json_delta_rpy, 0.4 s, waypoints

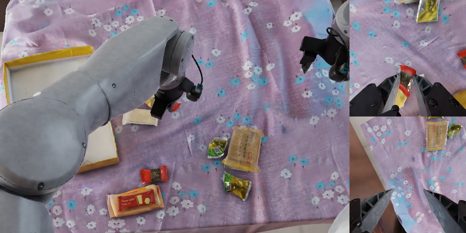R 294 -444 157, 0 0 -100, 71 71 0, 66. L 422 -141 52, 1 -6 -100, -66 75 -6, 24. Camera 100 2 825, 34 -17 -93, -44 -90 0

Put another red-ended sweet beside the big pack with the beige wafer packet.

{"right": {"position": {"x": 0.3, "y": 0.0, "z": 0.1}}, "left": {"position": {"x": -2.1, "y": -8.7, "z": -13.8}, "rotation": {"roll": -0.8, "pitch": 0.3, "yaw": -0.8}, "grip": 0.24}}
